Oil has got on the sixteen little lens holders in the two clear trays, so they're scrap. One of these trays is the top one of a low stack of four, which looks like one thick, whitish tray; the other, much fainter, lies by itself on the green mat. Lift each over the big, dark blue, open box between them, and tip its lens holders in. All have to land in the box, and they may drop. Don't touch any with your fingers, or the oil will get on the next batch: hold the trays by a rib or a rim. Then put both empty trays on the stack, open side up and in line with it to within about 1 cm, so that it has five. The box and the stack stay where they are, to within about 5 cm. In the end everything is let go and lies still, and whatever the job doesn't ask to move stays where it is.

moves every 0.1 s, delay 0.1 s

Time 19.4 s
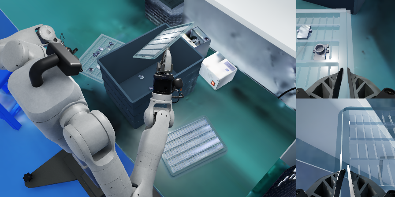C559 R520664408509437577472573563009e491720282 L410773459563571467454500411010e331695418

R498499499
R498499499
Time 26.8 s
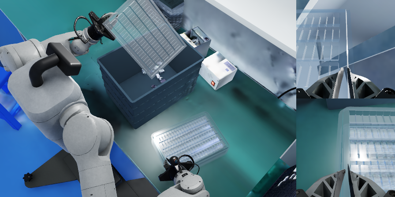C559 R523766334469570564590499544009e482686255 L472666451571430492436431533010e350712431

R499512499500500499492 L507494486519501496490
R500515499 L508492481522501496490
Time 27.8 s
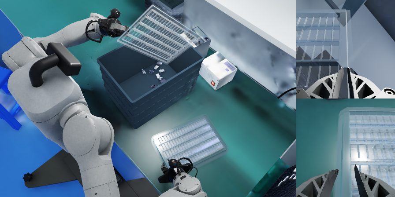C559 R524773334470570565590498544029e485687256 L486663424563454438429434476010e371715443

R500497500 L521500460525503494490
R500492500 L522502459525504495490
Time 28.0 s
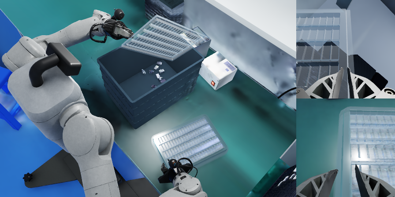C559 R524774334470570564590498544029e485687256 L490664416561465429427441466010e377715446

R499484500 L523506459524504495490
R499478500501501500500 L525509458525503495490
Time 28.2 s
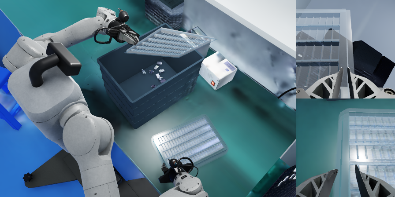C559 R524771333470571564590498544029e484687256 L495665408559477423424450458010e384713449

R501473500503501498500 L527514458524504496490
R502470499505501497500 L528516458525505496490e542480512
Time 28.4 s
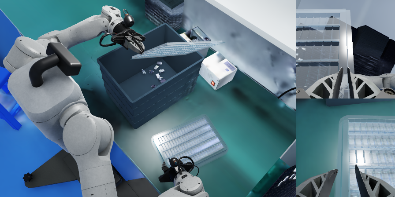C559 R524767333471570565590497544029e481686255 L500669399557490418422460451010e392711451

R504470499506502496500 L528522458525505497490e543478510
R505470498507502495500 L529525458525504496490
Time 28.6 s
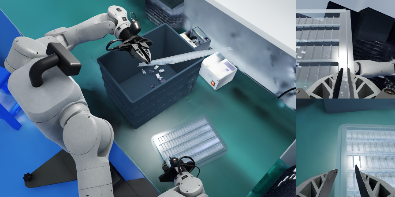C559 R525761333473568568590493542029e477687254 L506673391554503416420471447010e400708453

R505471497507502495500 L530530459525505497490
R505471497507502495500 L530534459525505497490
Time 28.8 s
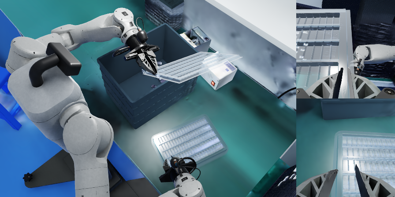C559 R526753332478565573591487540029e472687253 L514682381552521417418485445010e411703454

R505471497507502495500 L529537462525505497490
R505471497507502495500 L527540464525506498490
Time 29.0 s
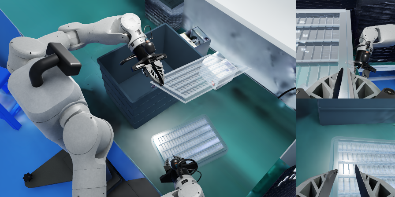C559 R527749332480563575591483538029e470688253 L519688376550531420417493445010e418700453

R505471497507502495500 L526542468525506498490
R505471497507502495500 L525544470525506498490
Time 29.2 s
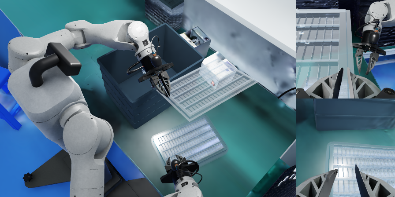C559 R528743331483559579591478535029e467688252 L525697369548545425415504448010e426695451

R506472497507502495500 L522545475525506497490
R506472498507502495500 L519545478525506497490
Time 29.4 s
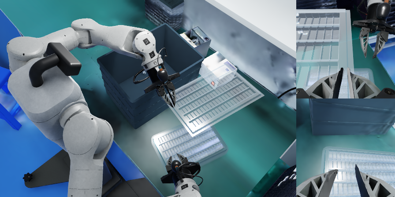C559 R530737330487556582591474533029e464689252 L530706364546557432413514453010e434690448

R508475502506502495500e496495499 L515543484524505497490
R510478507505502496500e501494498 L513540488524505497490
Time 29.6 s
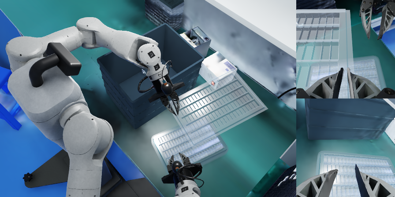C559 R531731330490552585590469529029e463689252 L533715360545567441412523459010e440686445

R512485514503500498500 L511533493521505498490
R516489521 L509526494518505498490
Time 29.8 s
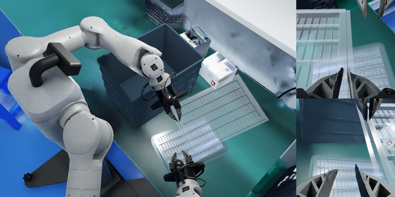C559 R534727332492550586590466527029e464688252 L536724358544575451411531467010e445683441

R517493523 L506514498510502499490
R516496522 L502504499503501500490
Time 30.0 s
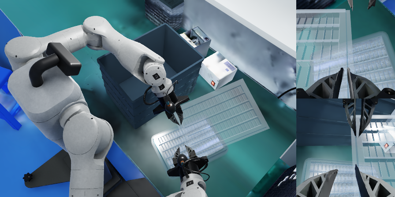C559 R537725336492549587590465528029e468688252 L537728357544579458410535473010e449680438

R511498516 L501501502
R507499510
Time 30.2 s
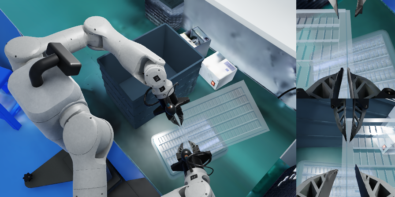C559 R540725340492549587590465528029e472687253 L538728357544580458410535473010e449679437

R503500504
hold
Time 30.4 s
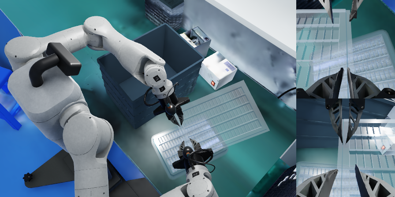C559 R541725342492549587590465528029e474687253 L538729357544580458410535473010e449679437

hold
hold
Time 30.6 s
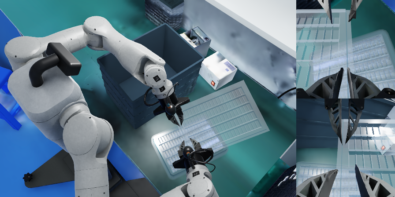C559 R541725342492549587590465528029e474687253 L538729357544580459410535473010e449679437

R501504500
R503508500
R504512501
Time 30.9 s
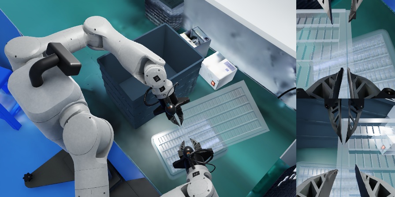C559 R541726342492549587590466527029e474687253 L538729357544580459410535474010e449679437

R504514502
R503513503
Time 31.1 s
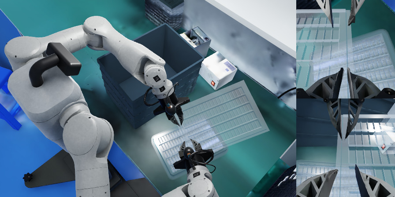C559 R542728342492549587590466527029e475687253 L538729357544580459410535474010e449679437

R503511503
R502507502
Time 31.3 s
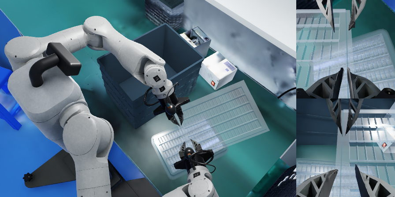C559 R543730343492549587590466527029e476687254 L538729357544580459410535474010e449679437

R501505501
R500502501500500499471
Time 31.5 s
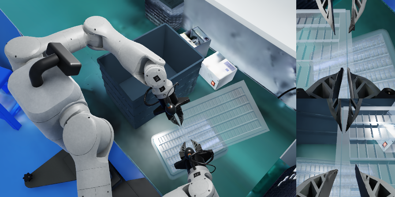C559 R543732343492549587590466527029e477687254 L538729357544580459410535474010e449679437

R500501501500500499471
R500500501500500499484
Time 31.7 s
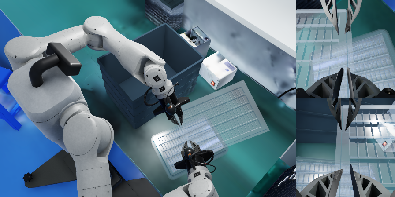C559 R543732343492549587590466527013e477687254 L538729357544580459410535473010e449679437

R500500501500500499491
R499499500500500500491
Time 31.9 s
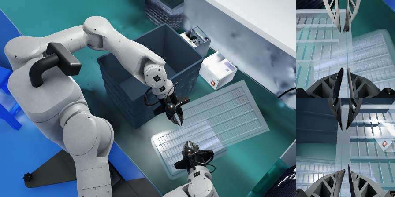C559 R543732343493549587590465527010e477687254 L538729357544580459410535473010e449679437

R499499500500500500491
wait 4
L500500500500500500521
L500500500500500500521
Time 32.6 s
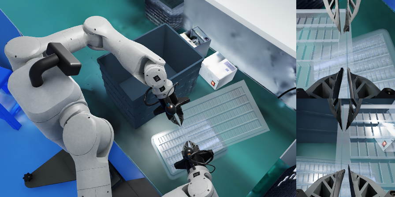C559 R543732343493549587590465527010e477687254 L538729357544580459410535474012e449679437

L500500500500500500516
hold
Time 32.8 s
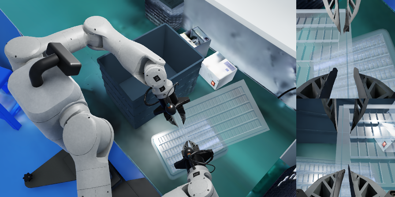C559 R543732344493549587590465527010e477687254 L538729357544580459410535474028e449679437

hold
hold
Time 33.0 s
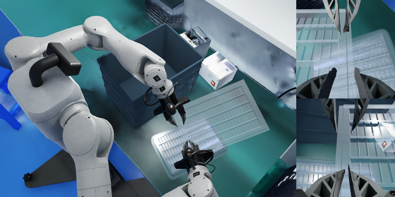C559 R543732344493549587590465527010e477687254 L538729357544580459410535474030e449679437

hold
L499497499
L498494498
R496510500498500501491 L496486496
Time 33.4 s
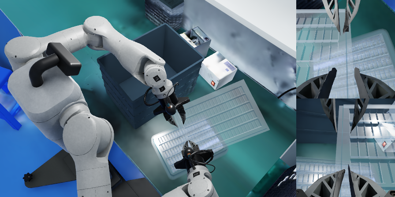C559 R543732344493549587590465527010e477687254 L537728357543580459410535474030e449679437

R493519499497499501491 L495481495499499500500
R488527498495499502491 L494476498496499500500
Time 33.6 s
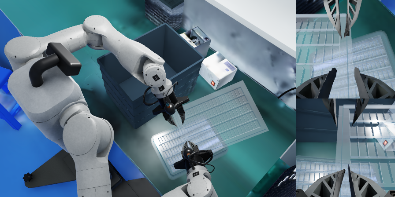C559 R542734343492550586590466528010e477687254 L536726356543580459410535473030e449678437

R486531497493499504491 L492475502493499500500
R482533496492498506491 L492474509489497501500
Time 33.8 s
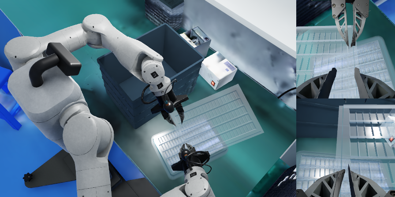C559 R540740343491554584590469530010e477687254 L535721355543579456410534472030e448677438

R481534494491497506491 L490476512486496502500
R481533492490496507491 L490478516484496502500
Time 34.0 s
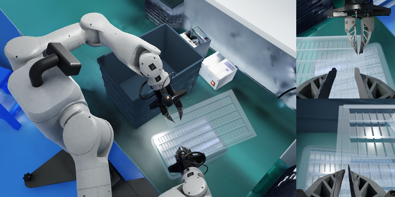C559 R536747342488558580591474533010e477686254 L533715357544575450410530467030e445679442

R481531490489496507491e506501502 L490478516484496501500e476511521
R482527487489496507491e505503502 L490478517484496501500e475510519
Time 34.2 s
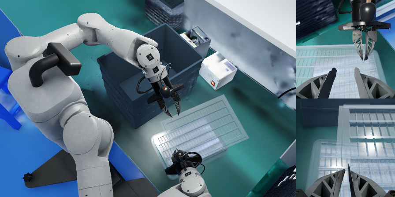C559 R532754340482563575591482537010e479685254 L530711360544570443411525462030e441682445

R483522488490497507491 L491478518485496501500
R486517488491497506491 L491478517484496502500
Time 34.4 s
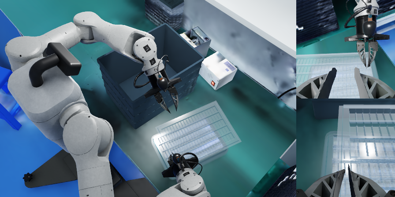C559 R528760336476569569591491541010e480685254 L528705363545562435412518456030e435684450

R487513488492496506491 L490478516484496502500
R493508492495498504491 L491481515486496501500
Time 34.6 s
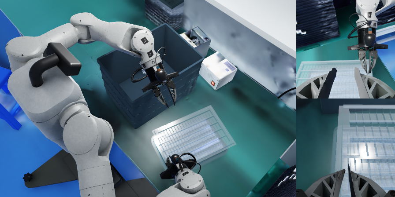C559 R525762335472571565590496543010e481685254 L526701366546556431413514453030e432687451

R498505496497499502491 L492483513487497501500
R500502498 L495488509491498501500
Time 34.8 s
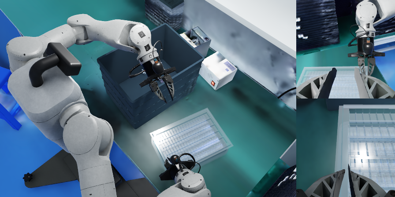C559 R524763334470572563590499544010e482684254 L524697368547549427414508450030e428690453

Re499504500 L497493507494498501500
Re497504500 L498497503
